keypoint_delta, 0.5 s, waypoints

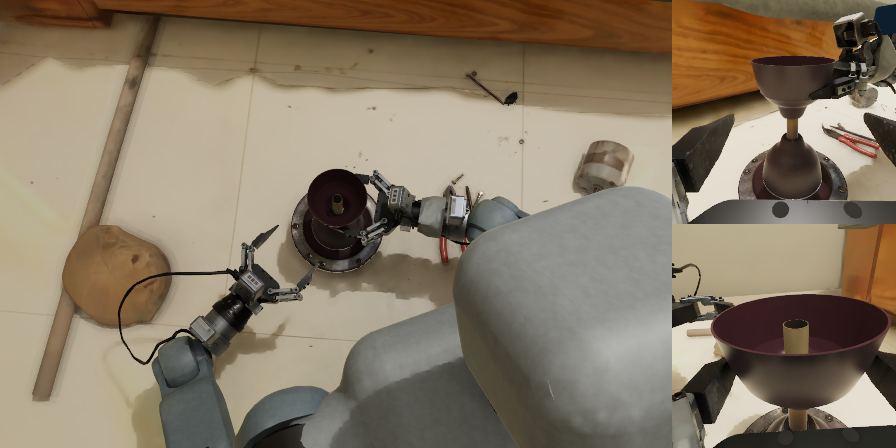R -5 1139 333, -98 10 18, 18 0 98, 94. L -70 1134 252, 67 1 74, 74 -1 -67, 101. Camera 1364, 0 97 25, 100 0 0

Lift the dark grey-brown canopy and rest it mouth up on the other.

R500525500503501516497501485 L500500500
